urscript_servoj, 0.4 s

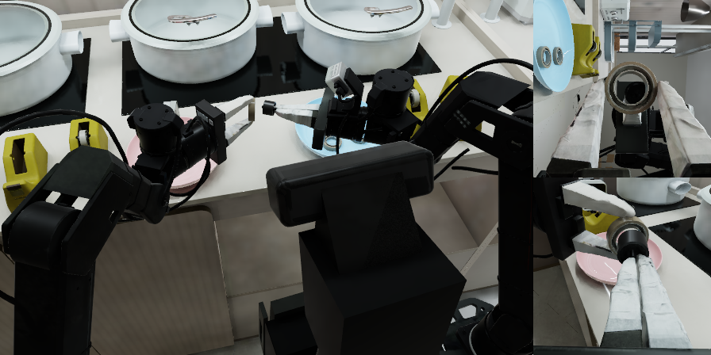R joints 19 115 -43 -73 39 0, 401 -79 171, 52 85 -1, 85 -52 -1, 4. L joints -32 125 -61 -65 -30 -90, 424 -25 165, 48 -88 -2, 1 -2 100, 40. Camera -124 101 658, 61 -18 -77, -28 -96 0
servoj([0.3293, 2.0021, -0.7444, -1.2677, 0.6733, -0.0052]) # right
rq_move(245) # right
servoj([-0.5612, 2.1808, -1.0568, -1.1271, -0.5263, -1.5719]) # left
rq_move(151) # left

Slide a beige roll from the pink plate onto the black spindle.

servoj([0.3291, 2.0000, -0.7445, -1.2734, 0.6755, -0.0053]) # right
rq_move(255) # right
servoj([-0.5661, 2.1792, -1.0563, -1.1416, -0.5183, -1.5758]) # left
rq_move(255) # left
